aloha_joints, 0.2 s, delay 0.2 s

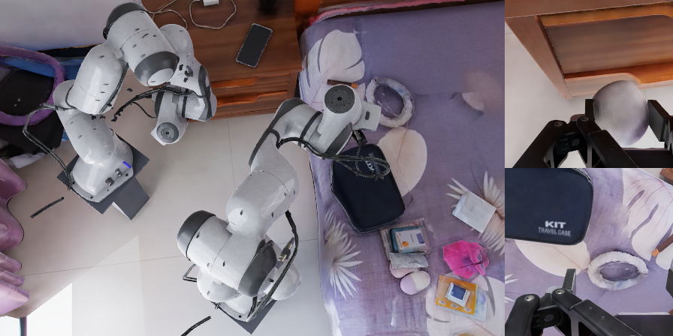R joints -8 -28 13 -148 2 138 26, 460 -280 744, 29 -7 -95, 39 92 6, 89. L joints -24 29 2 -158 128 143 -10, 297 266 361, 44 34 -83, 60 -80 -1, 57. Camera -189 -431 2303, 23 18 -96, 61 -79 0
[-0.416, 0.501, 0.028, -2.751, 2.239, 2.496, -0.179, 0.64, -0.147, -0.493, 0.233, -2.589, 0.028, 2.404, 0.448, 1.00]

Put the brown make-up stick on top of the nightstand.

[-0.423, 0.157, 0.101, -2.913, 2.133, 2.590, 0.081, 0.20, -0.217, -0.236, 0.346, -2.413, -0.018, 2.404, 0.711, 1.00]
